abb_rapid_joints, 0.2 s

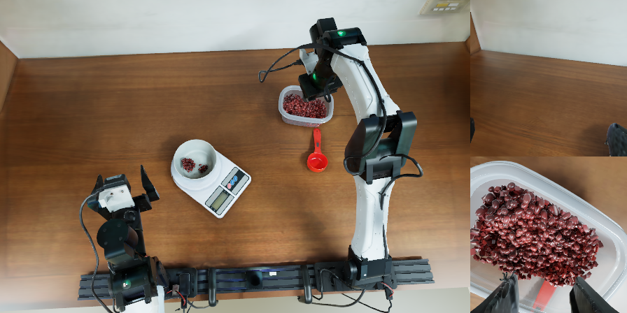R joints 7 134 129 -77 0 -10, 485 -189 114, 13 1 -99, 30 -95 3, 30. L joints 15 3 5 -7 0 1, 236 308 186, 96 25 -11, 25 -97 0, 95. Camera -15 51 864, 39 -1 -92, -4 -100 0
T_ROB_R: MoveAbsJ [7.2,134.5,128.6,-77.2,0.1,-9.8], vmax, fine, tool0;
T_ROB_R: g_MoveTo 30.1;
T_ROB_L: MoveAbsJ [15.0,3.3,4.5,-6.9,0.5,1.5], vmax, fine, tool0;
T_ROB_L: g_MoveTo 95.2;

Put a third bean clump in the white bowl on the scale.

T_ROB_R: MoveAbsJ [9.9,135.4,127.3,-73.1,0.5,-22.7], vmax, fine, tool0;
T_ROB_R: g_MoveTo 30.6;
